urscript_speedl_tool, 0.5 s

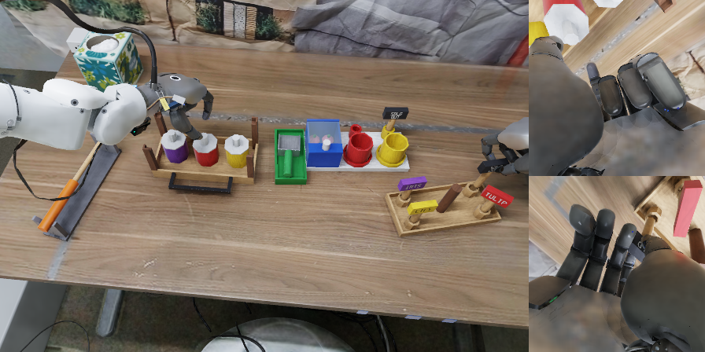R 472 672 458, -40 91 -6, -15 0 99, 11, tips -75 152 230, -75 174 228, -92 134 186, -105 129 162, -108 128 139. L -139 662 555, -4 100 9, 16 -8 98, 38, tips -74 137 220, -73 188 220, -36 153 135, -15 153 131, 1 157 123. Camera 786, 0 84 54, 100 0 0

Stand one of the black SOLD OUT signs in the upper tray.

speedl(in_tool([0.000, -0.001, 0.014, 0.01, 0.03, 0.07]), a=5) # right
rq_move(255) # right
set_thumb([0.000, 0.000, 0.000]) # right
set_index([0.000, 0.000, 0.000]) # right
set_middle([0.000, 0.000, 0.000]) # right
set_ring([0.000, 0.000, 0.000]) # right
set_little([0.000, 0.000, 0.000]) # right
speedl(in_tool([0.000, 0.000, 0.000, 0.00, 0.00, 0.00]), a=5) # left
rq_move(155) # left
set_thumb([0.000, 0.000, 0.000]) # left
set_index([0.000, 0.000, 0.000]) # left
set_middle([0.000, 0.000, 0.000]) # left
set_ring([0.000, 0.000, 0.000]) # left
set_little([0.000, 0.000, 0.000]) # left
